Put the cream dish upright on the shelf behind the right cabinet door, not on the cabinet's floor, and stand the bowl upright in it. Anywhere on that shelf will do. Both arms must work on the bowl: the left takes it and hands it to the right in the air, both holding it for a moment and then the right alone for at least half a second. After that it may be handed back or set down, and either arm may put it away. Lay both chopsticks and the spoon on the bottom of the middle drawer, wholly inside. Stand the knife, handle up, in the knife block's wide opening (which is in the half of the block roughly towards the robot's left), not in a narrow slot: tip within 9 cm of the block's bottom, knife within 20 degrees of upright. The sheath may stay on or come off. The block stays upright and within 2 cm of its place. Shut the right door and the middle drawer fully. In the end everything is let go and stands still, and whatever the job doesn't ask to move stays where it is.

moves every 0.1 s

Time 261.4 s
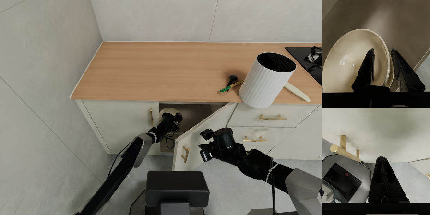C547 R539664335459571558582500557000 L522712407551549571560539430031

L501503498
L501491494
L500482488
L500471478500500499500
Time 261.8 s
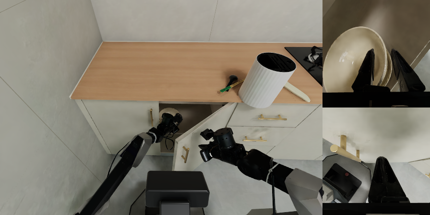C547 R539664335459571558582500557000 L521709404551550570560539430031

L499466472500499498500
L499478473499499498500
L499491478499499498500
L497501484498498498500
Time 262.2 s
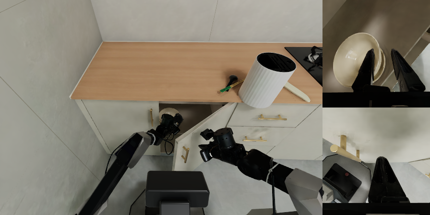C547 R539664335459571558582500557000 L521701396551548571562536431031

L497505486
L499501489
L500496491500499498500
L500495492
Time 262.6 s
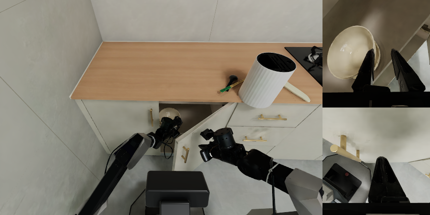C547 R539664335459571558582500557000 L520702392551549571564534431031

L499498492
L500499492499499499500
L501498494
L501498497
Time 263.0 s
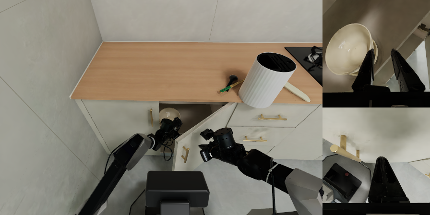C547 R539664335459571558582500557000 L520702390551549571565533431031

L500498499
hold
hold
L490495493500500498500
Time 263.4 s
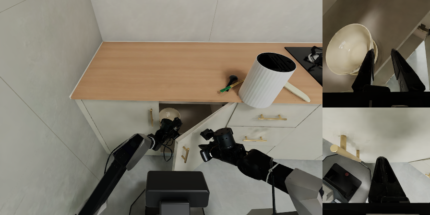C547 R539664335459571558582500557000 L520702389551549571565533431031

L480493486499500497500
L471491482498500497500
L466489482498500497500
L465490481497500497500
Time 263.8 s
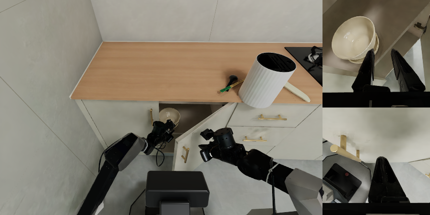C547 R539664335459571558582500557000 L510698382553548570566528430031

L476494487498500498500
L477493487498500497500
L474491483498500496500
L466490480497499496500
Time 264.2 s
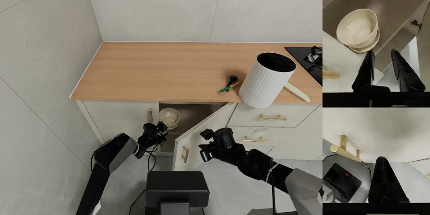C547 R539664335459571558582500557000 L500695376556547568567523429031

L476491488498499497500
L479487488497499495500
L479481485495499492500
L474475482495498491500
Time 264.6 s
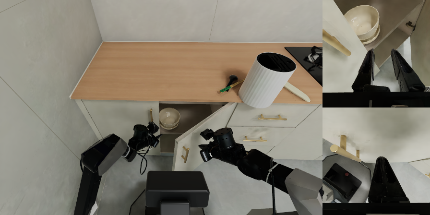C547 R539664335459571558582500557000 L492689370559546566569513429031

L483481490498499494500
L490479493496498492500
L494473492493497487500
L494473493495498489500
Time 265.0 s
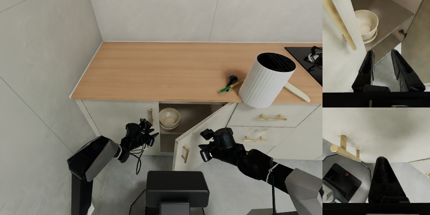C547 R539664335459571558582500557000 L488680367563542565573499431031

R494500507501501500500 L495469494496498489500
R487500514503503502500 L496468493493497487500
R488501512502502502500 L497474495495498490500
R486501515503503502500 L497469495496498489500
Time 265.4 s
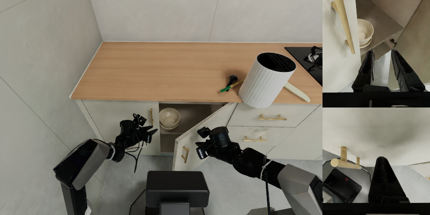C547 R536664339460568561584499555000 L487669364567537564573481435031

R483500520505504503500 L497467494493497486500
R484501517504503503500 L497472495496498490500
R485503518503503502500 L497469495497498489500
R483501523504504503500 L497467494493497486500
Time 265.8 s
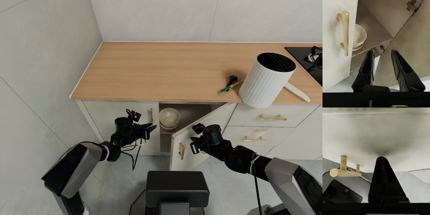C547 R530664347461562568586499550000 L486658362570532564571463440031

R486501519504503503500 L497473496495498490500
R487503519504503502500 L498468495497498489500
R487501522504505502500 L498467493493497486500
R489501518503503502500 L498473494495498490500
